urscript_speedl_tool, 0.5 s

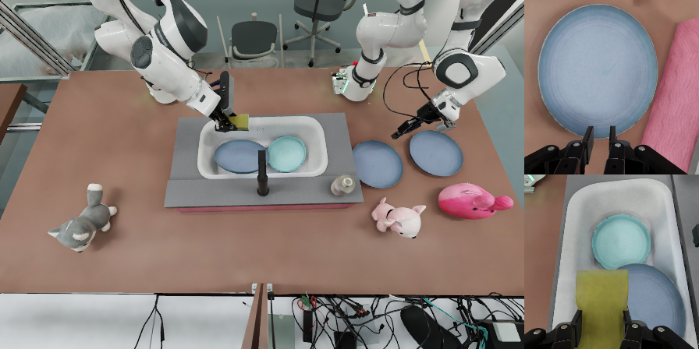R -112 625 429, 44 89 10, 4 9 -100, 44. L 578 799 470, -47 86 -21, -79 -52 -33, 21. Camera 937, -2 94 34, 100 2 0

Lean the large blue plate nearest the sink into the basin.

speedl(in_tool([0.000, 0.000, 0.000, 0.00, 0.00, 0.00]), a=5) # right
rq_move(242) # right
speedl(in_tool([0.034, -0.104, -0.028, -0.12, 0.03, -0.10]), a=5) # left
rq_move(196) # left
